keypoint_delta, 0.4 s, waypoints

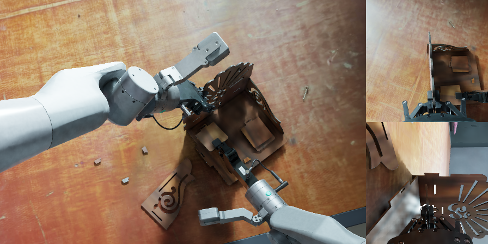R 81 1019 230, -55 29 78, -17 -96 24, 3. L 39 884 309, 49 81 32, 60 -5 -80, 3. Camera 1075, 0 96 27, 100 0 0

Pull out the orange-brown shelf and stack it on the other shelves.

R558494503501510495502519495 L497506496494503501499503493
